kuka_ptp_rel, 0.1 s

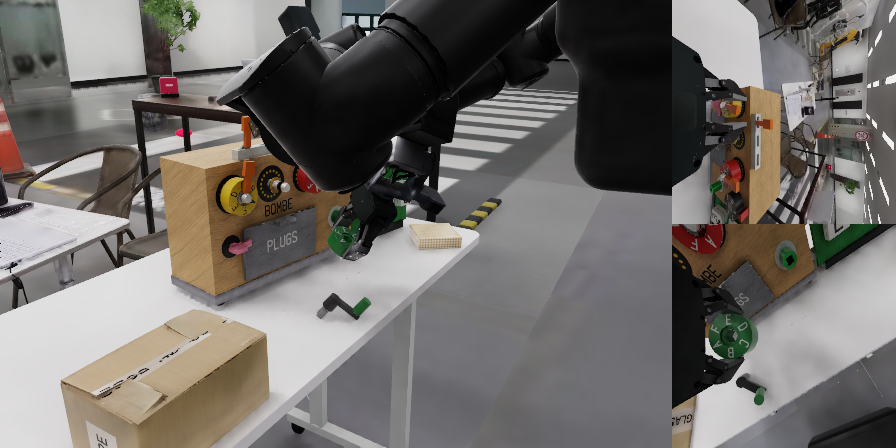R joints -58 -24 91 -96 107 -54 44, 431 -23 116, 55 13 -83, -73 54 -41, 66. L joints -39 44 -56 -123 80 25 68, 506 98 345, 88 -7 -48, -8 -100 0, 34. Camera -128 780 500, 55 -76 -33, -81 -58 0

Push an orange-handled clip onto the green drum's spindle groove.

R: PTP_REL {A1 0.85, A2 -0.45, A3 -0.30, A4 -0.91, A5 0.92, A6 1.61, A7 1.89}
R: GRIP(55.4)
L: PTP_REL {A1 -1.99, A2 -2.59, A3 0.01, A4 2.69, A5 0.98, A6 1.32, A7 0.04}
L: GRIP(34.7)
